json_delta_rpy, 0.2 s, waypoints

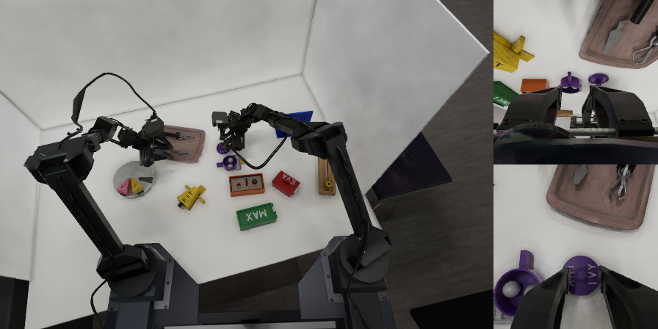R 460 70 43, -3 62 -79, 100 7 2, 29. L 387 247 112, 4 -66 -75, 100 7 0, 30. Camera -118 6 942, 47 -2 -88, -5 -100 -1

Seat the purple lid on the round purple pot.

{"right": {"position": {"x": -2.4, "y": -0.2, "z": -22.1}, "rotation": {"roll": -1.0, "pitch": 1.0, "yaw": 0.0}, "grip": 0.44}, "left": {"position": {"x": 0.2, "y": -0.3, "z": 0.2}}}
